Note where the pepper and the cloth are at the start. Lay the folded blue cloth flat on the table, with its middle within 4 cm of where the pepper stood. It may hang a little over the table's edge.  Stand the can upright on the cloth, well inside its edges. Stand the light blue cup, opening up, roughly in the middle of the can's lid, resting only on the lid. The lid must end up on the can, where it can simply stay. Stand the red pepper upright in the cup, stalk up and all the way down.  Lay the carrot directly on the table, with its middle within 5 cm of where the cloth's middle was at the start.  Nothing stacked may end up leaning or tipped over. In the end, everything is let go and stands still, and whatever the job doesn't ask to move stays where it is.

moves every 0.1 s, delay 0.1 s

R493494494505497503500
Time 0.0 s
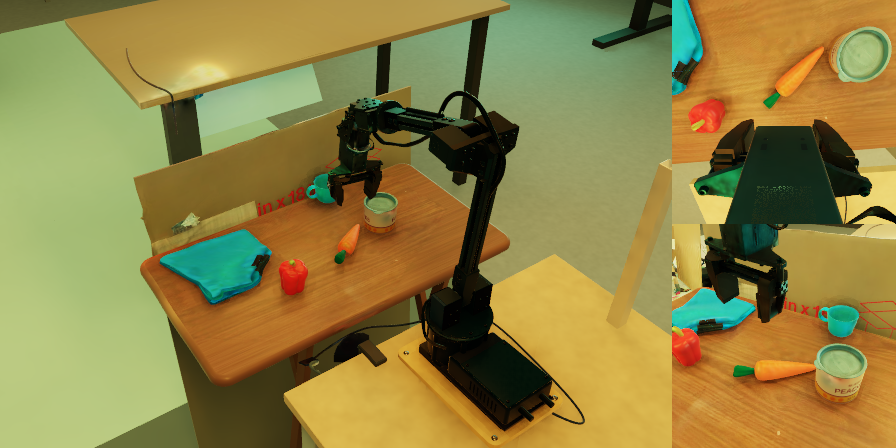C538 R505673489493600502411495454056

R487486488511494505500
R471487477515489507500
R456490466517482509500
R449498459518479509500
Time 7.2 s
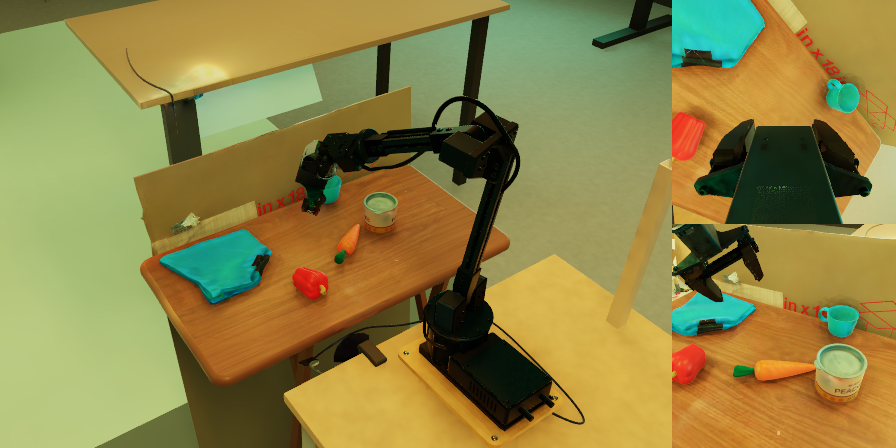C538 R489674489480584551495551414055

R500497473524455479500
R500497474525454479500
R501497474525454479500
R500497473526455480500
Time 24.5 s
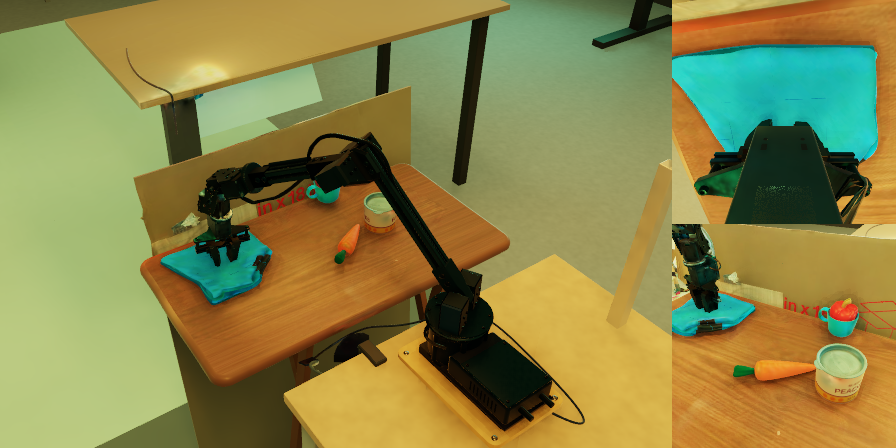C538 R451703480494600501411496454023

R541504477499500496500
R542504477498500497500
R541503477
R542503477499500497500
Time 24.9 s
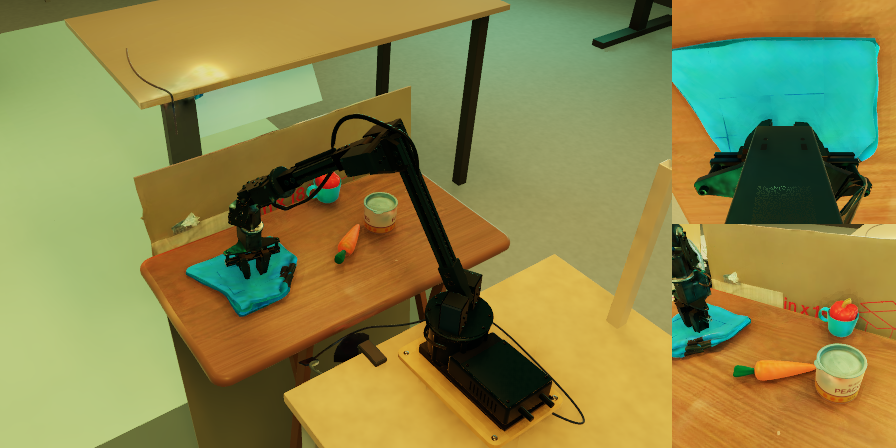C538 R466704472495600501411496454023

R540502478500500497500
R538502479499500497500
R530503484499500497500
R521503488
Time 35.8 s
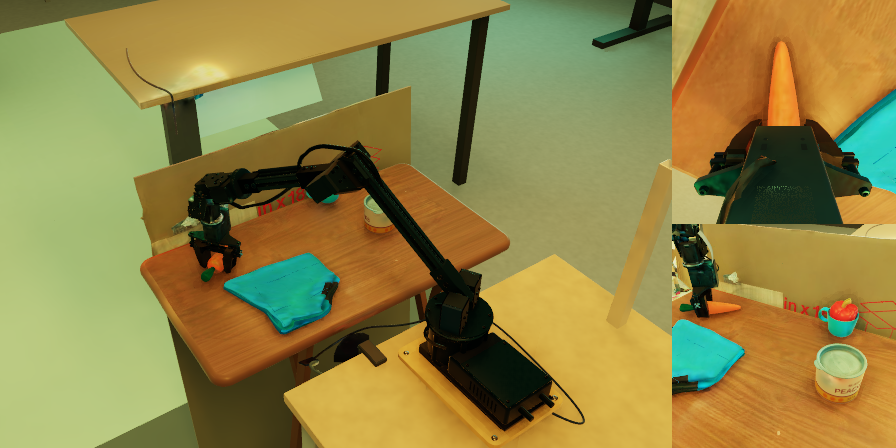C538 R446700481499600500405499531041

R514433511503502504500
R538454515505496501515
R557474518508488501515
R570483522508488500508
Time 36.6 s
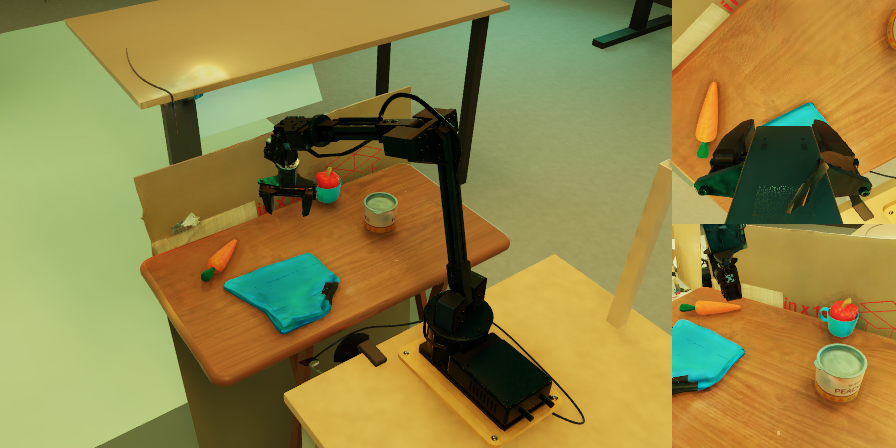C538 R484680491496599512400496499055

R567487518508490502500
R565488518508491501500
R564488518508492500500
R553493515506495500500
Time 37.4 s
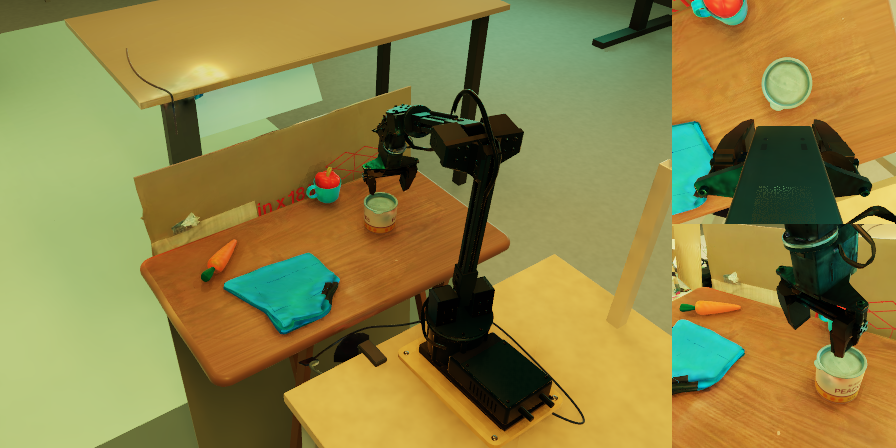C538 R521680503494597522403500476055

R501509499
hold
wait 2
R500507501
R501515501
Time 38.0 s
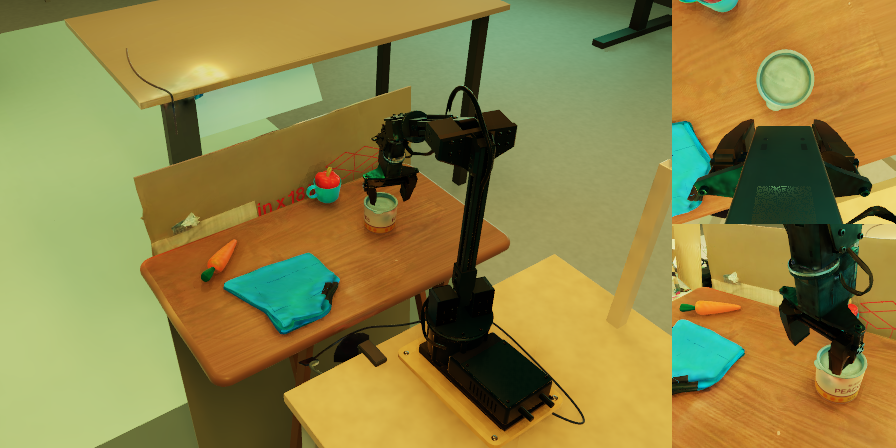C538 R521683503494598520403499476055

R501529499
R501538499
R501533500
R501525502
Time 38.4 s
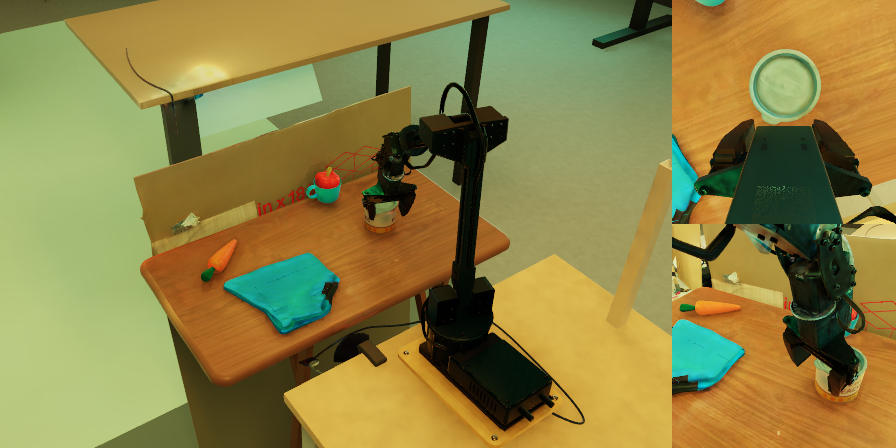C538 R521695503494598520403499476055

R499512509
R498504512
R498501512
R498500511
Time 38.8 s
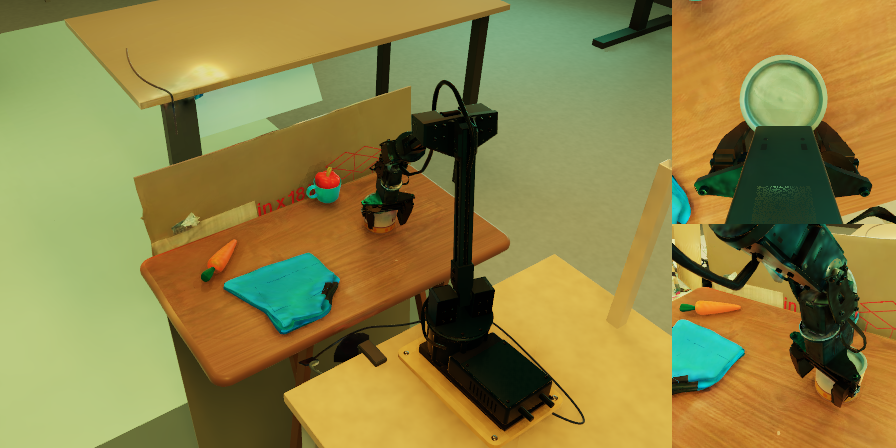C538 R521699507494598520403499476055

R499501506
R499500503
R499500502499500500493
R499500502500500500493
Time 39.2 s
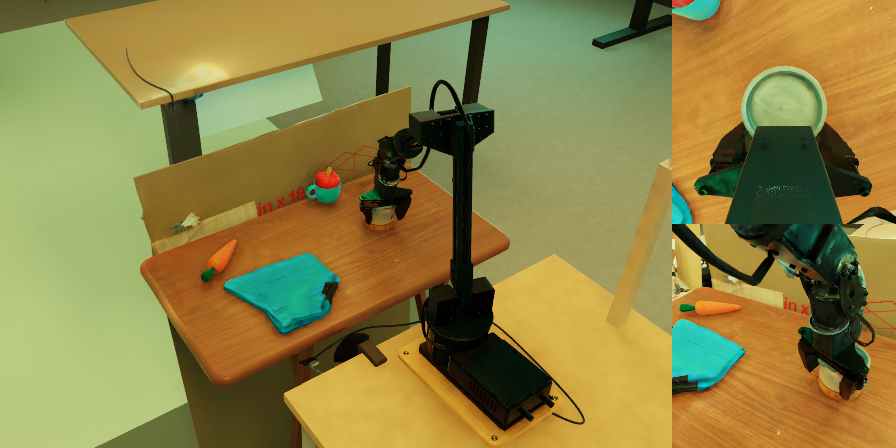C538 R520699509494598520403499476055

R500500501499500500494
R500500500499500500495
R500500500499500500495
R500500500499500500505
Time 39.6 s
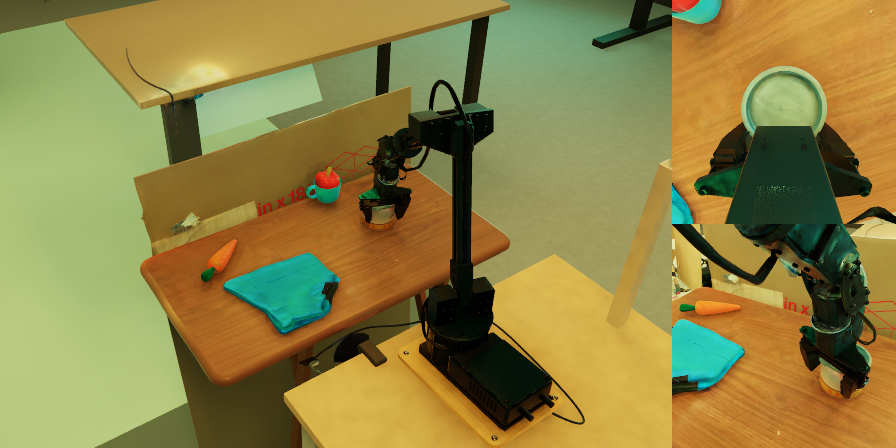C538 R520699510494598520403499476055

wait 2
R495481499503499501500
R490461499507497502500
R482459483506494501500
R477464468504492499500
R466479459503488500500
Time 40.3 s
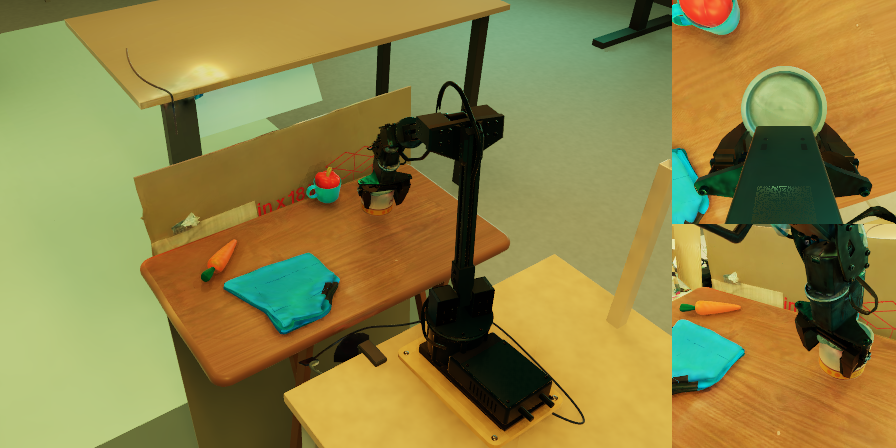C538 R516687505492597524404499474055

R461492453503485501500
R459496450502484501500
R460496450501483501500
R461497450501483501500
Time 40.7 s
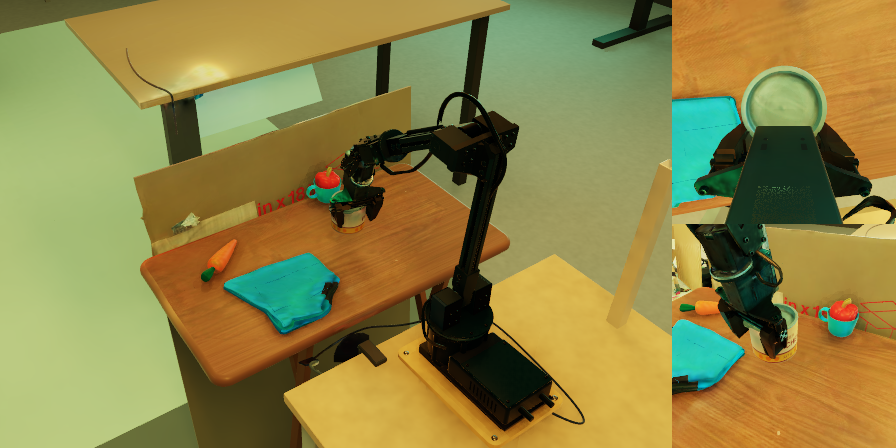C538 R502686486488597521410498457055

R462498448501484500500
R462505449499483497500
R462513450498483495500
R469516459499487497500
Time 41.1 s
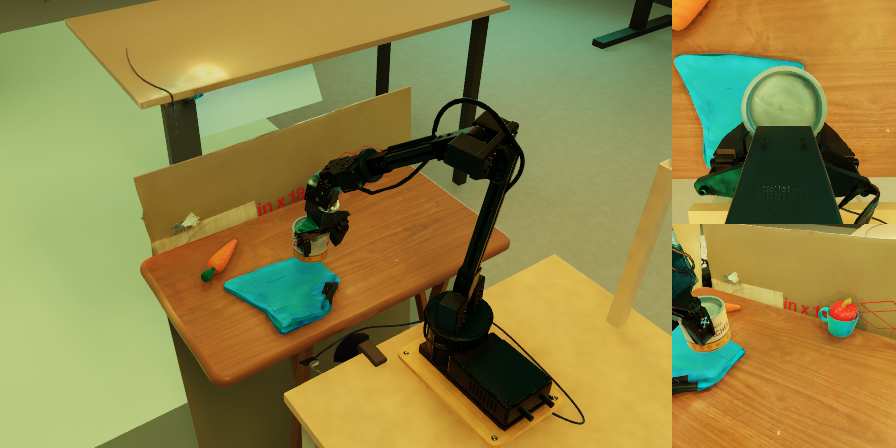C538 R488688467486598517419499442055

R476517467500490498500
R487516482500495499500
R496517491500496499500
R501514497
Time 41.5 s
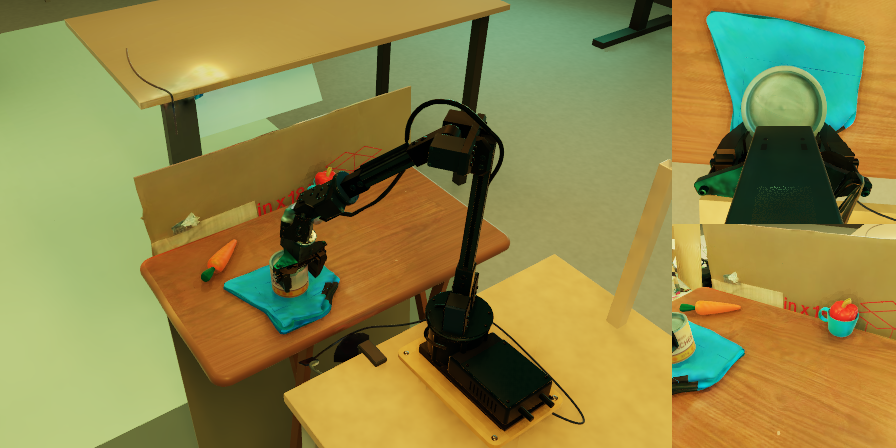C538 R482694459487598515423500436055

R501511498500500500500
R500507498500500500514
R500503499
R501502499
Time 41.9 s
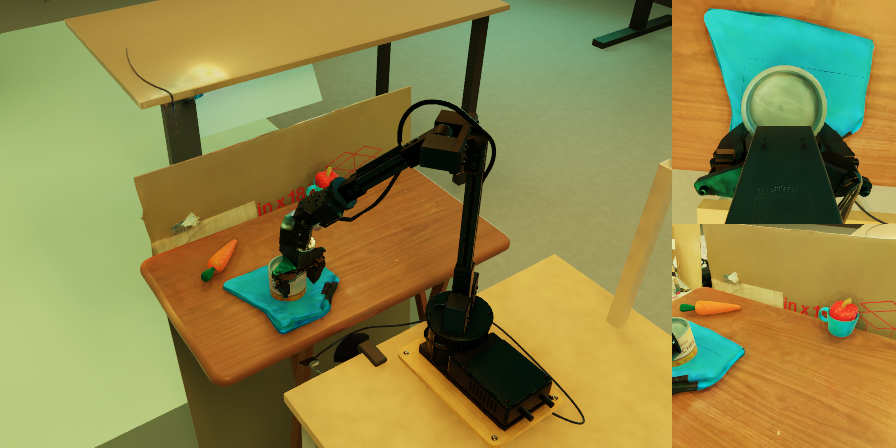C538 R482697459487598515423500436055

hold
hold
hold
hold
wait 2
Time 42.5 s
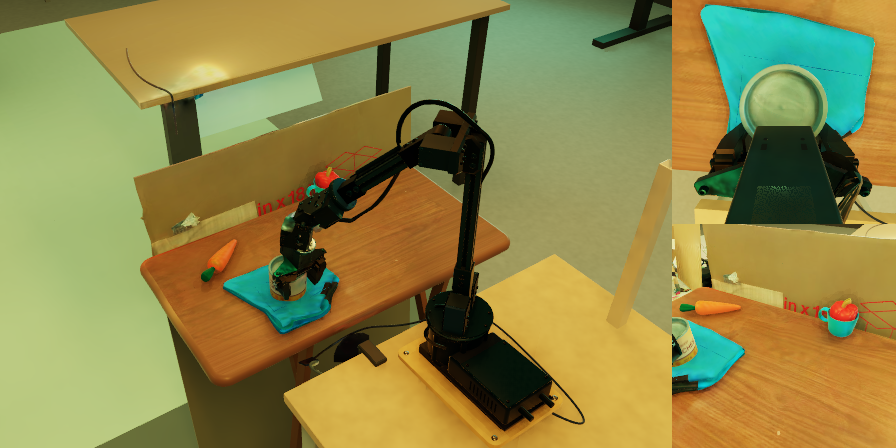C538 R483697459488598515423500436055

R502490494502500503500
R504480488503500507500
R503464488501499507500
R502453491499499505500
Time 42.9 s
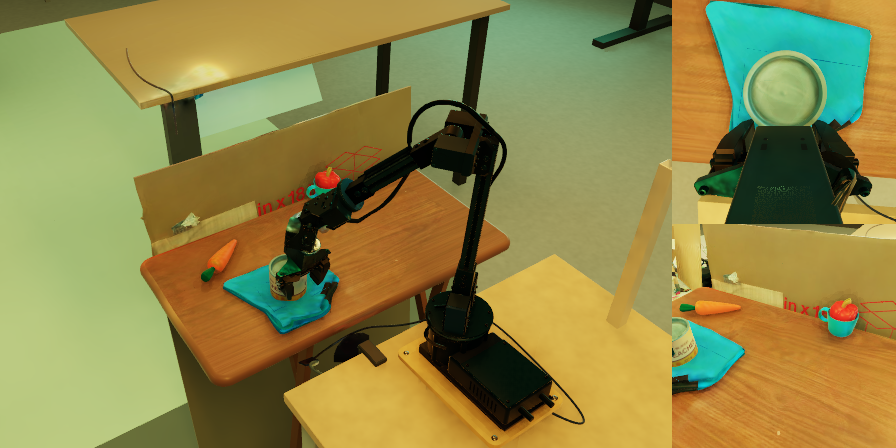C538 R485692456484597517423498436055

R508457521501500504500
R512462549504499504500
R519488567502502500500
R519509572499502499500
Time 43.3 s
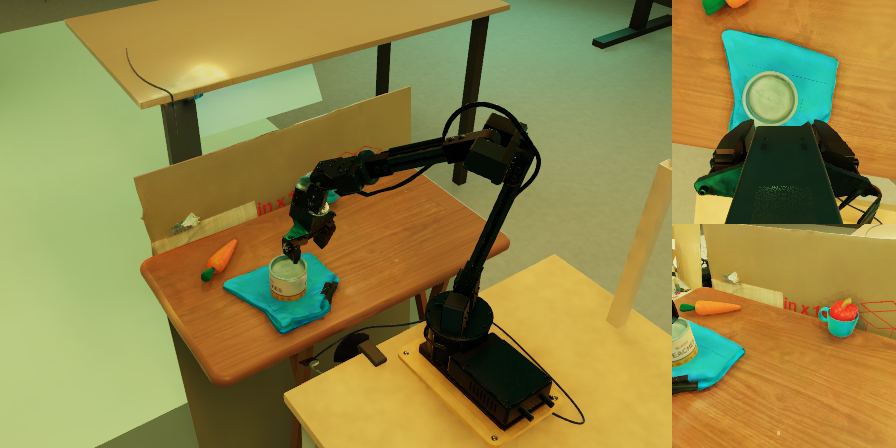C538 R488679469480596519429499429055

R521512572499502499500
R521506573501501502500
R522501572502501503500
R523501571502501503500
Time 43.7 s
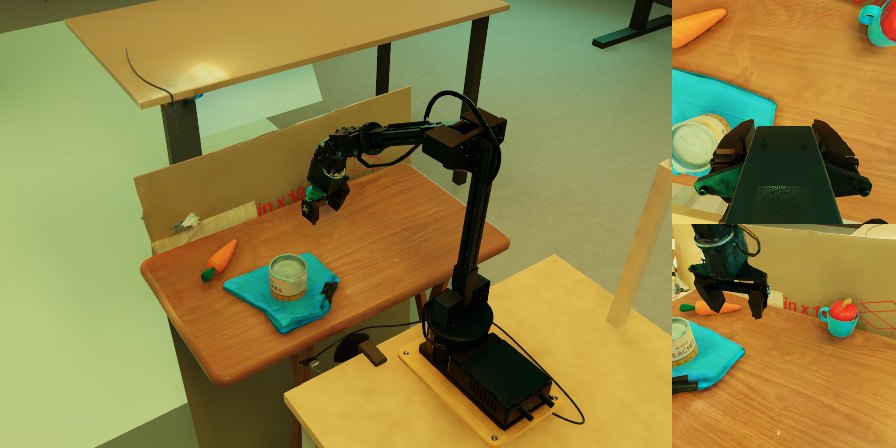C538 R493681496478596519433499426055

R521502567501500503500
R521503564501499503500
R518509550
R515514539499501501500
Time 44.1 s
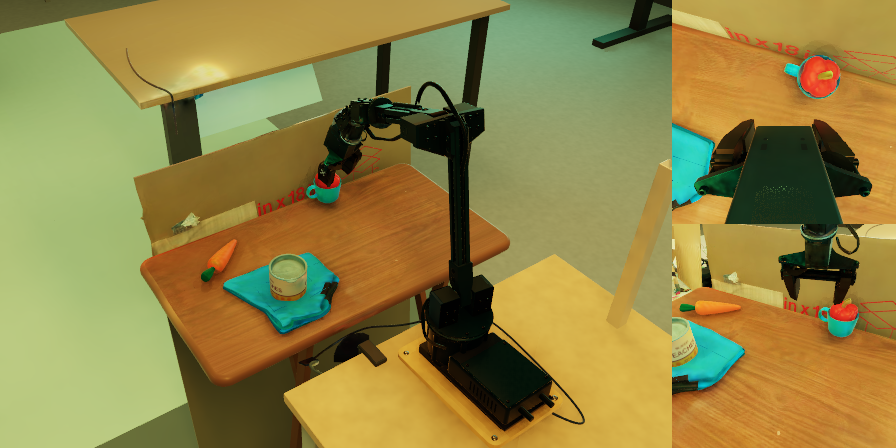C538 R499681522473594523435500424055

R508516522
R504515510499500500500
R502507504
R501502502
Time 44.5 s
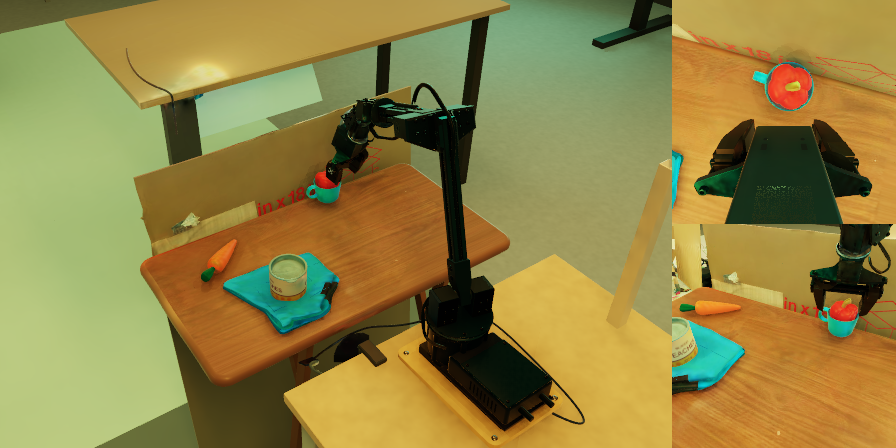C538 R501687526474595520436499424055

R501499502
R501499502
R501499502
R501499502
R501499502
R501499502
R501499502
R501499502
R501499502
R501499502
R501499502
R501499502
R501499502
R501499502
R501499502
R501499502
R501499502
R501499502
R501499502
R501499502
R501499502
R501499502
R501499502
R501509501
R501520499500501502500
R497528499499500501500
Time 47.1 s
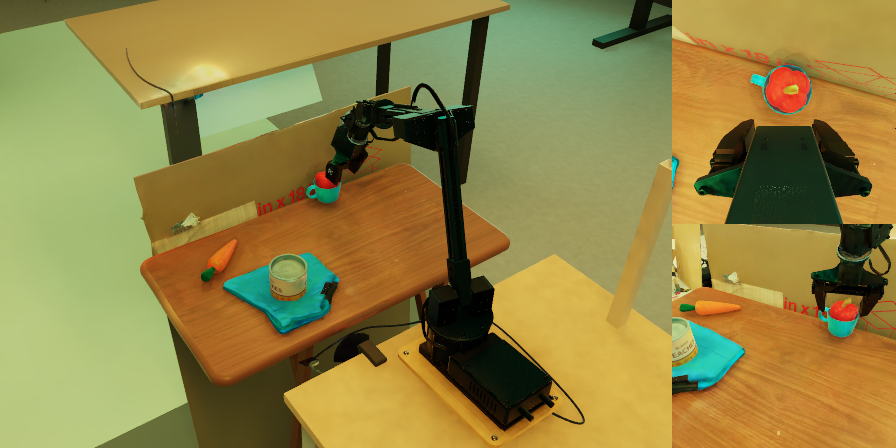C538 R500689527472593523435500424055

R493535498
R488523504499498499500
R485511507499497498500
R487504509
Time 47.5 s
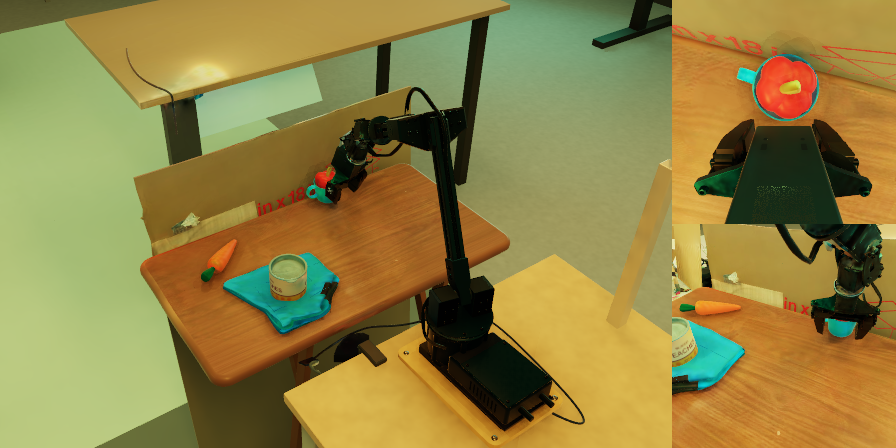C538 R499699529474594522435499424055

R488500509
R494501504499499500489
R497501500499500500489
R498500499499500500493
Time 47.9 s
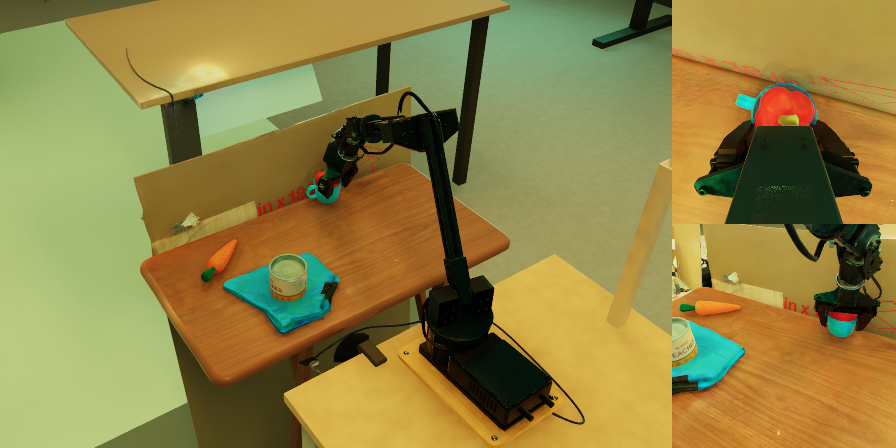C538 R496699532473594523435500424052

R498501499499499500493
R498501499499499500493
R499500499
R499501498
R499500499
hold
R499500499
R499500499
R499500499
R499501499
hold
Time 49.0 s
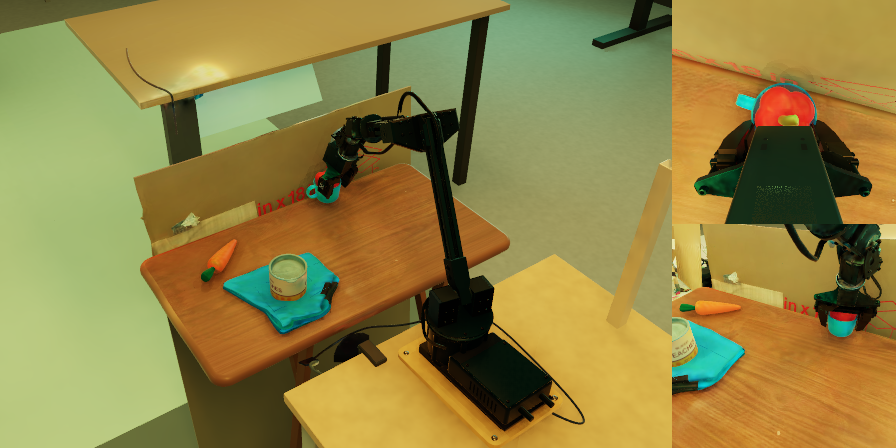C538 R496699532473594523435500424052

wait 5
R503480498503501501490
R507460498506501502490
R510447493505501502504
R514440491505502501500
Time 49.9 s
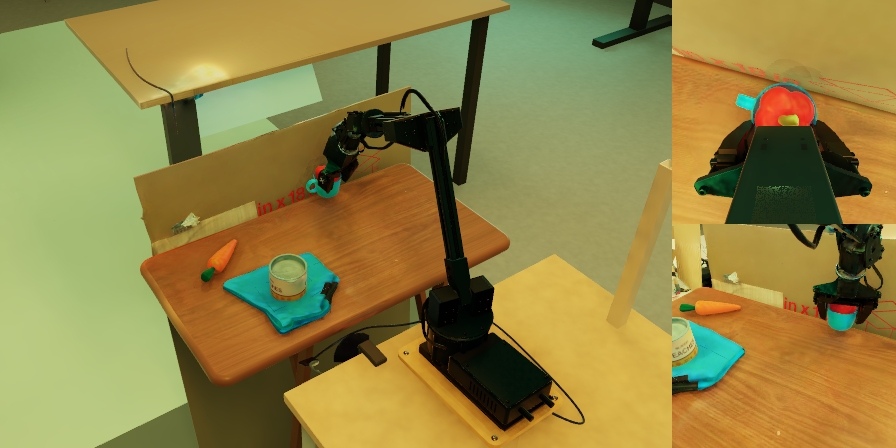C538 R496689530472593524436500423052

R503447471504501500490
R491455453503499501490
R485469443503498502504
R479482439504498502500
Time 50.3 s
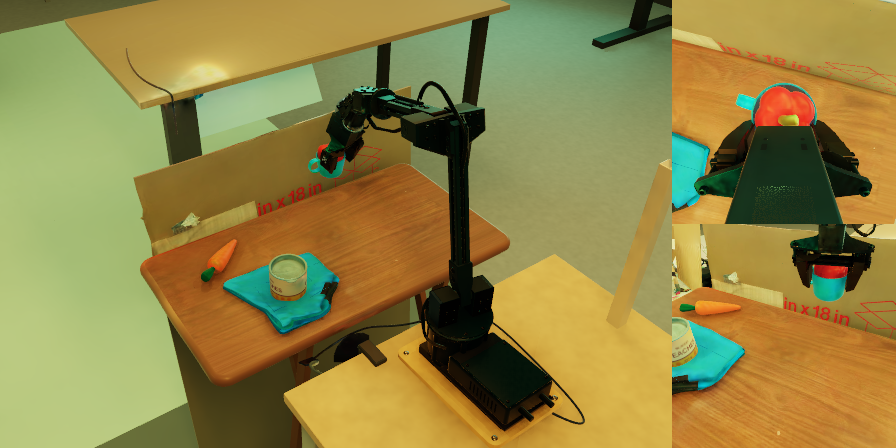C538 R496674514472593524435500424052

R481490437502498502490
R481490438503498503490
R481490438503498503504
R480491436502497503500
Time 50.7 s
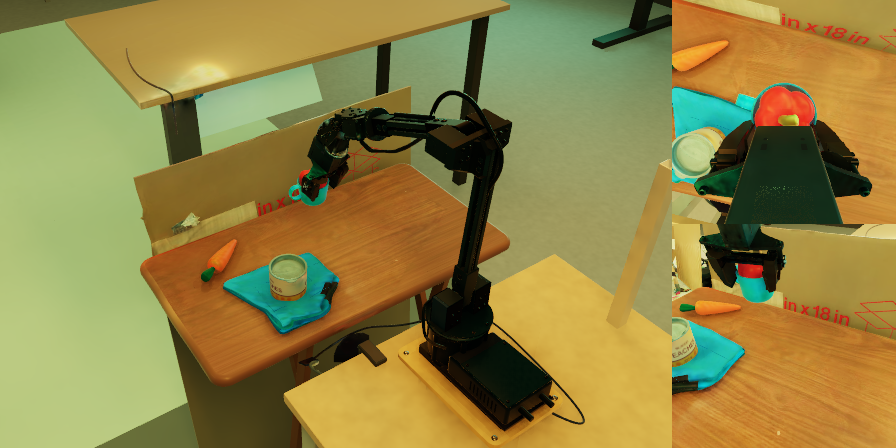C538 R489673489473593523434499425052

R482492440502497502490
R483493443502497502490
R485498454501497503504
R487503464501496503500
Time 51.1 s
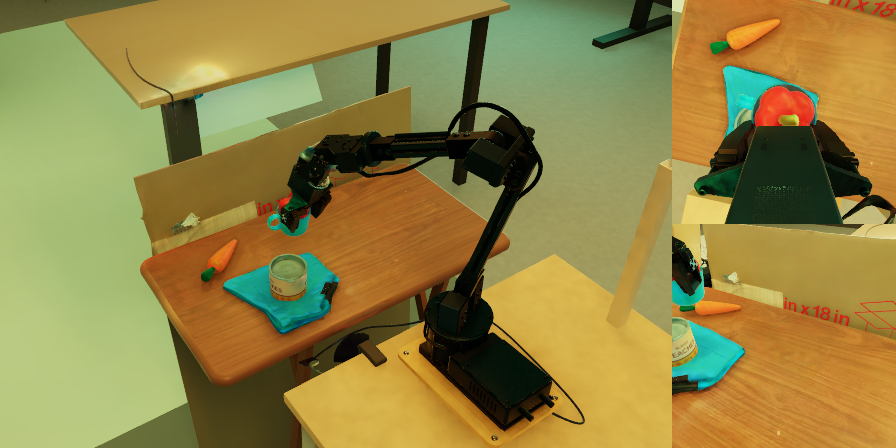C538 R482672467471593524434499425052

R493515480499498498490
R497526491498498495490
R499518498499500497504
R500507500
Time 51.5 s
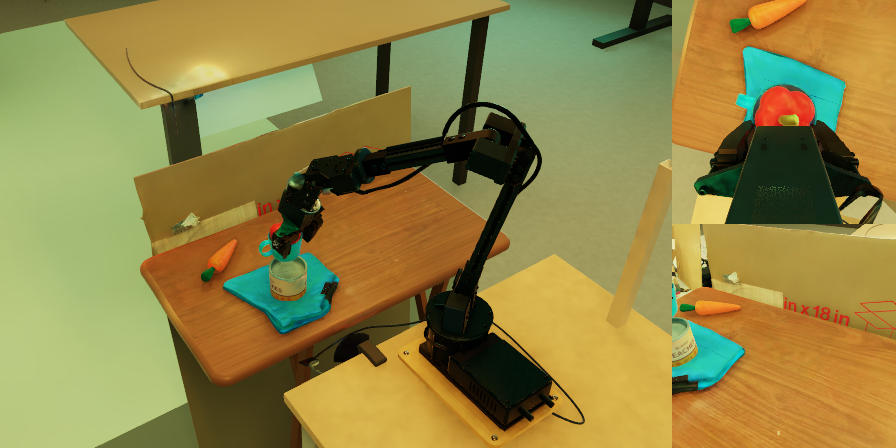C538 R482679461476595521435500424052

R499499501501500501490
hold
R501503504500501501504
R501507507500502501500
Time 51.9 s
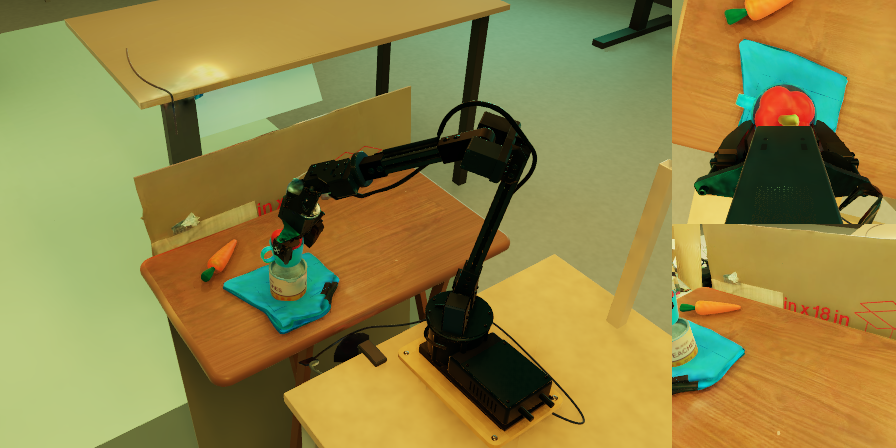C538 R481680461476595521435500424052

R501509506501502501490
R501509502
R501504502500501500514
R500501502500501500505
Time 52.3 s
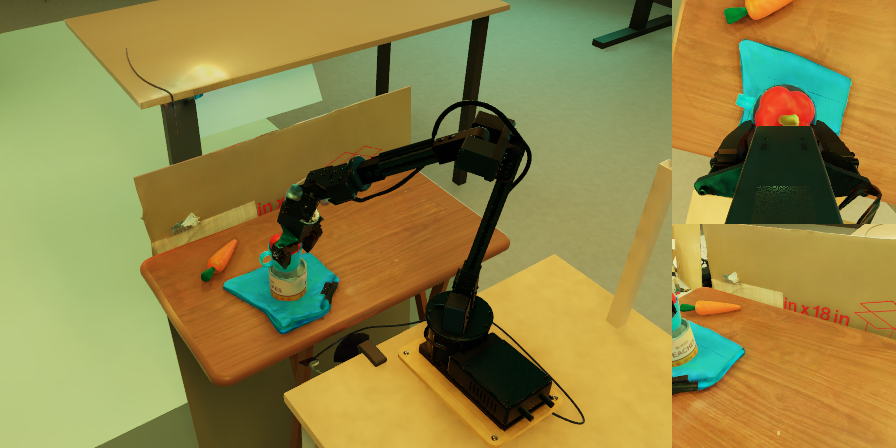C538 R481682462475594521435500424053

R501501502
hold
hold
hold
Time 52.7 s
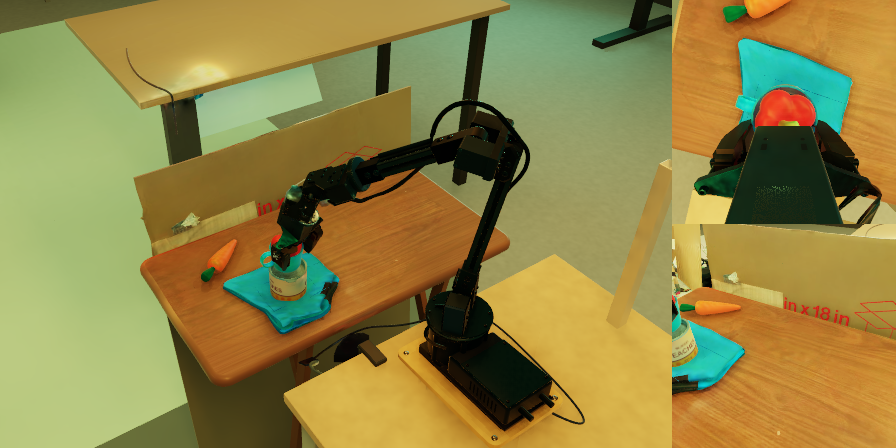C538 R481683461476595521435500424055

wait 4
R503490493500499503500
R506480485499498505500
R508476482497498502500
R511477484495499499500
R512470488493499496500
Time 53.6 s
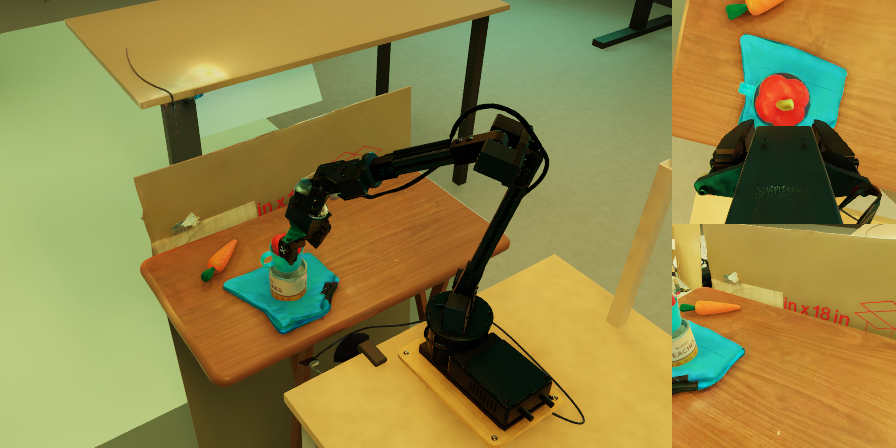C538 R486677458477596518434498425055

R513461493492501494500
R509461495494501495500
R508467493495499496500
R505478494496499498500
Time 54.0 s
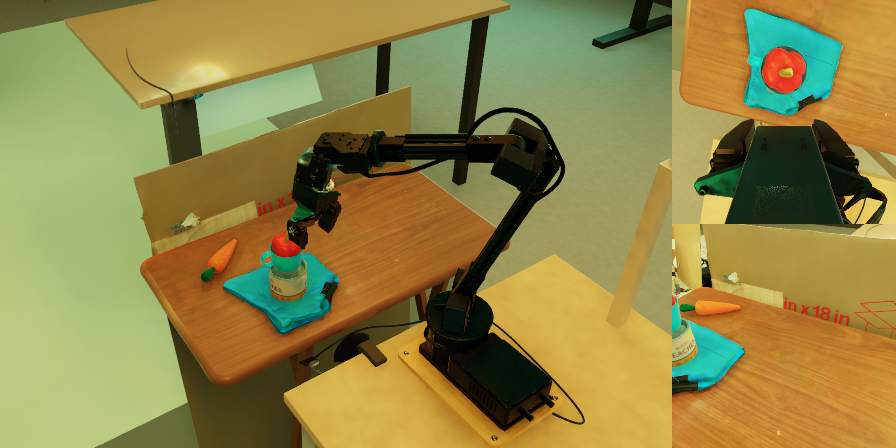C538 R490664454487599509435498424055

R503485496497499499500
R500500498497499496500
R497511500497499493500
R498509500498500495500
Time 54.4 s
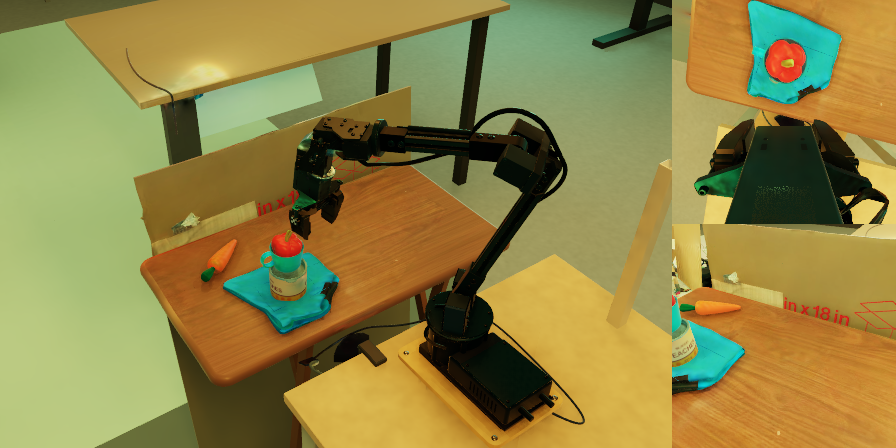C538 R490663453491599506435498424055

R499504500498500497500
hold
hold
hold
hold
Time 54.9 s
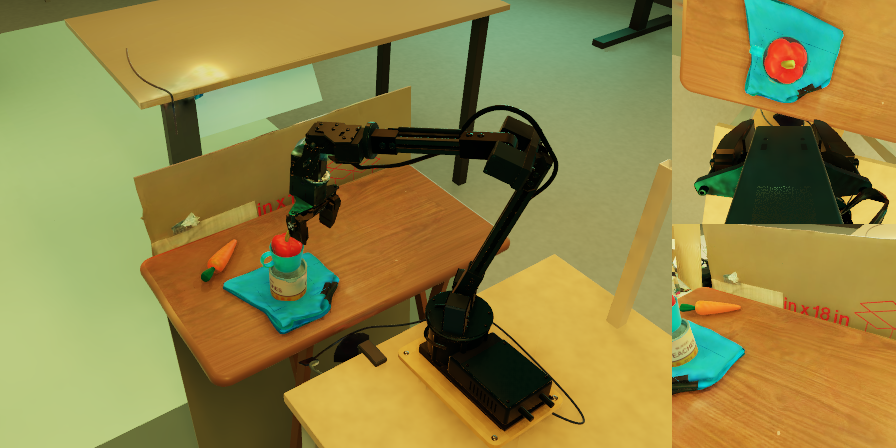C538 R490664454493600505435499424055

hold
hold
hold
hold
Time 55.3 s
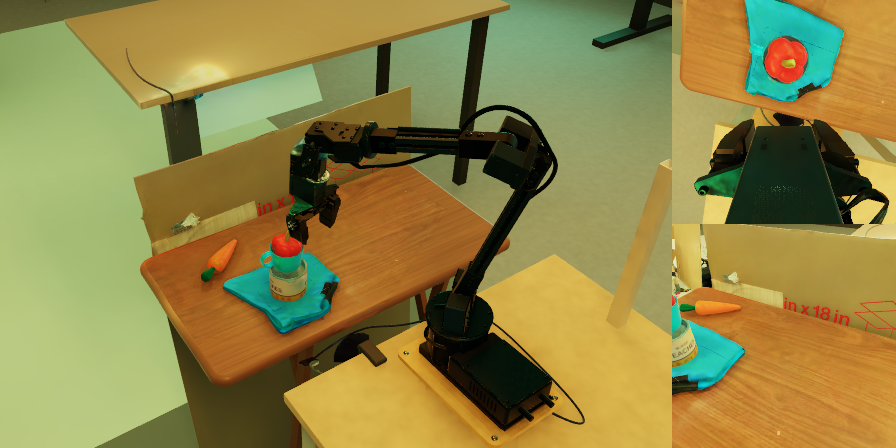C538 R490664453493600504435499424055

hold
hold
hold
hold
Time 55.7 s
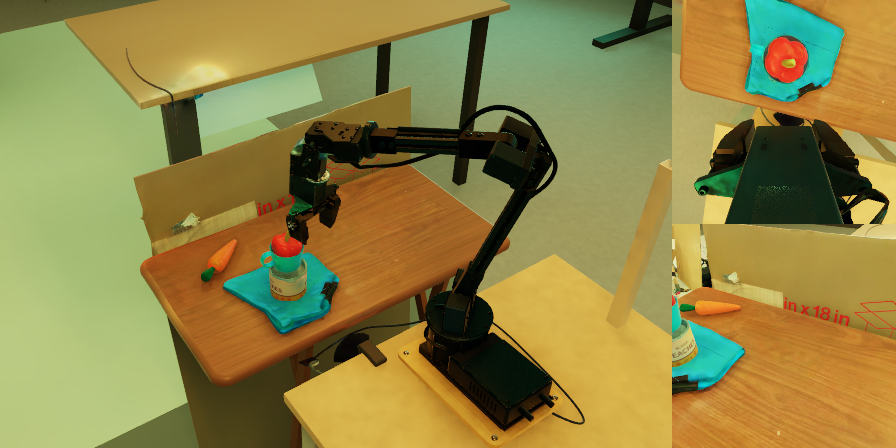C538 R490664453493600504435499424055

hold
hold
hold
hold
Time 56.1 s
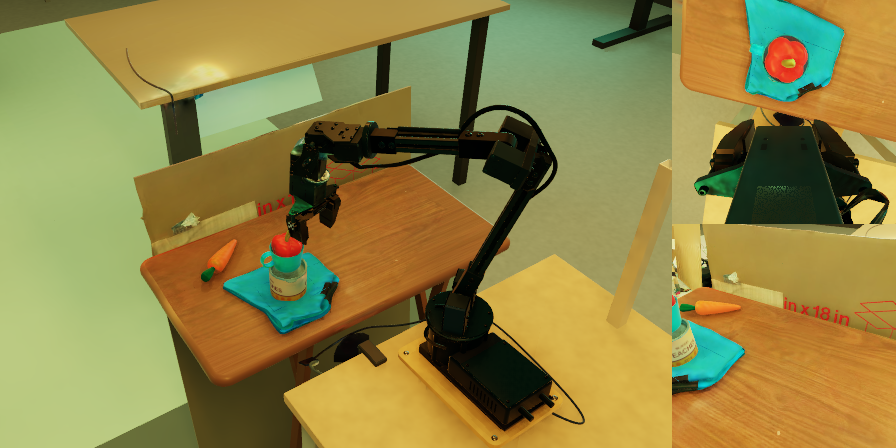C538 R490664453493600504435499424055

done
